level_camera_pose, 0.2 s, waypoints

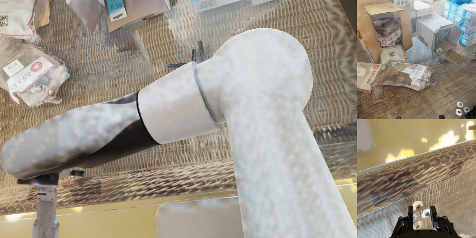R -458 680 96, -43 90 4, -90 -43 7, 30. L -660 489 97, 26 58 77, 95 0 -32, 69. Camera 711, -27 92 27, 96 28 0
R386670274457590504410457507030 L335622274526558577595500468069

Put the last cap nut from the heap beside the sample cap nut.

R386661274457590504410456507029
